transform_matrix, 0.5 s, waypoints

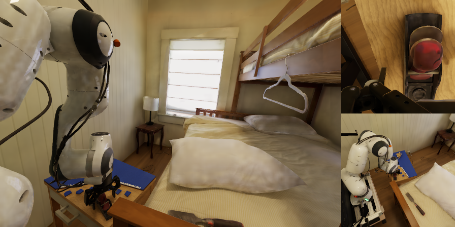R 391 172 -36, 0 0 -100, 94 -33 0, 88. Camera 15 -280 538, 90 37 -24, 39 -92 7
matrix: 0.330 0.944 0.004 0.391 0.944 -0.330 0.001 0.172 0.002 0.003 -1.000 -0.036; gripper: 0.088

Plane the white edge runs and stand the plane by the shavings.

matrix: 0.324 0.946 0.002 0.394 0.946 -0.324 0.003 0.173 0.004 0.000 -1.000 -0.043
